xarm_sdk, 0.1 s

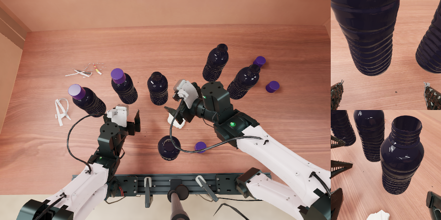R 294 1 187, 50 69 -52, 81 -59 0, 91. L 282 192 86, 88 -14 -45, -15 -99 0, 91. Camera 58 28 787, 31 1 -95, -2 -100 -2
right.set_servo_cartesian([294.2, 1.0, 187.3, 179.9, -59.0, 54.2])
right.set_gripper_position(847)
left.set_servo_cartesian([281.9, 191.9, 86.5, 179.9, -63.0, -8.6])
left.set_gripper_position(848)

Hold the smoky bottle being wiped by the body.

right.set_servo_cartesian([275.7, -16.4, 144.0, 180.4, -59.3, 56.9])
right.set_gripper_position(850)
left.set_servo_cartesian([284.3, 176.2, 108.1, 179.9, -67.0, -10.9])
left.set_gripper_position(850)
